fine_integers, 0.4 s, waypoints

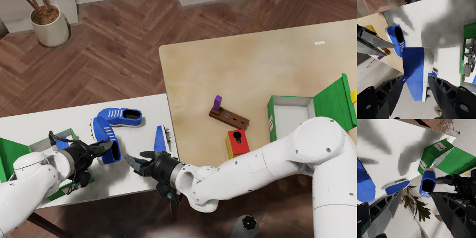R 444 140 122, 62 69 -36, -39 68 62, 64. L 489 231 142, 57 -47 -67, 12 86 -50, 50. Camera 41 62 1051, 48 -6 -88, -13 -99 0
44444,13993,12247,-1131,20847,10117,6373,48920,23147,14188,-620,24150,-7019,5009

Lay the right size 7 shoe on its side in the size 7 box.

45146,9155,10527,-1088,23838,4675,6546,47300,33279,13554,-2876,26850,-2457,929
